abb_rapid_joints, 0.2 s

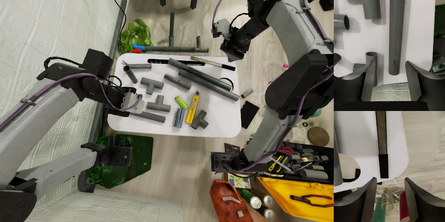R joints 3 131 119 -72 -15 -71, 462 -246 78, 10 26 -96, 97 -26 3, 45. L joints -13 77 55 -64 26 87, 208 186 93, -4 -44 -90, -98 19 -5, 50. Camera 79 4 608, 21 4 -98, 5 -100 -3
T_ROB_R: MoveAbsJ [2.9,130.5,119.3,-71.7,-14.7,-71.5], vmax, fine, tool0;
T_ROB_R: g_MoveTo 44.9;
T_ROB_L: MoveAbsJ [-13.2,76.9,54.7,-64.0,26.4,87.2], vmax, fine, tool0;
T_ROB_L: g_MoveTo 50.5;

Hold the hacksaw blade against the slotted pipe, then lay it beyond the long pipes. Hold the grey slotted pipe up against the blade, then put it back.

T_ROB_R: MoveAbsJ [2.5,125.5,124.9,-84.3,-15.1,-71.8], vmax, fine, tool0;
T_ROB_R: g_MoveTo 45.8;
T_ROB_L: MoveAbsJ [-7.1,77.5,64.1,-78.5,26.5,94.9], vmax, fine, tool0;
T_ROB_L: g_MoveTo 49.7;
